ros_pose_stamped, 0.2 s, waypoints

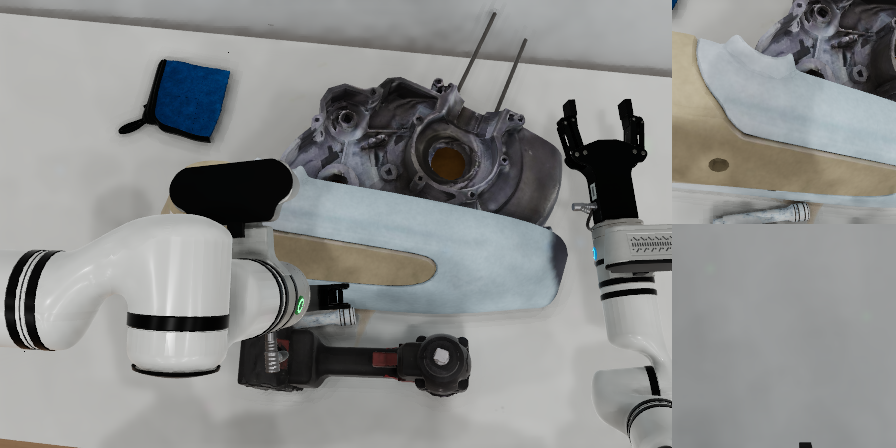R 546 -296 164, 99 10 2, 10 -99 -10, 62. L 303 22 208, 20 -22 -95, 5 -97 24, 0. Camera 170 -2 934, 28 1 -96, 4 -100 0
right_pose: {position: {x: 0.5463, y: -0.2958, z: 0.1644}, orientation: {x: -0.699, y: 0.000, z: -0.712, w: 0.072}}
right_gripper: {position: 0.0620}
left_pose: {position: {x: 0.3028, y: 0.0222, z: 0.2081}, orientation: {x: 0.987, y: 0.039, z: 0.098, w: 0.118}}
left_gripper: {position: 0.0000}

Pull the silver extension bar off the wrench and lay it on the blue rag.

left_pose: {position: {x: 0.2881, y: 0.0088, z: 0.2018}, orientation: {x: 0.995, y: 0.033, z: 0.062, w: 0.069}}
